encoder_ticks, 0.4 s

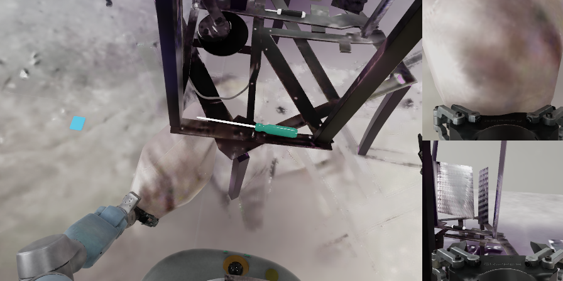R joints -95 62 73 135 41 -33 -23, 421 -327 742, 94 26 -23, 27 -96 1, 104. L joints 46 -63 35 -29 -42 -1 10, 290 317 10, 31 -17 -93, -48 -88 0, 103. Camera 120 59 1384, 32 5 -95, 16 -99 0
969,2754,2874,3587,2515,1673,1786,104,2568,1335,2444,1713,1574,2041,2165,103

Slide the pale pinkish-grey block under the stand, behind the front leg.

969,2754,2874,3587,2515,1673,1786,104,2557,1332,2441,1691,1572,2046,2158,104
